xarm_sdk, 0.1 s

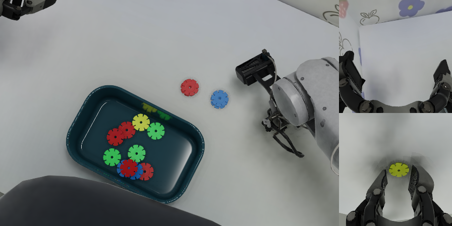R 439 -152 15, -1 -1 -100, 78 -62 0, 38. L 460 349 243, 79 -20 -58, -26 -96 -3, 121. Camera 193 -10 1037, 17 7 -98, 37 -93 0
right.set_servo_cartesian([438.8, -152.4, 14.8, 179.9, 0.9, 51.4])
right.set_gripper_position(269)
left.set_servo_cartesian([460.1, 349.5, 242.6, -177.5, -54.8, -17.4])
left.set_gripper_position(850)

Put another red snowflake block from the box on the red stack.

right.set_servo_cartesian([436.7, -148.1, 41.6, 179.9, 0.9, 51.5])
right.set_gripper_position(267)
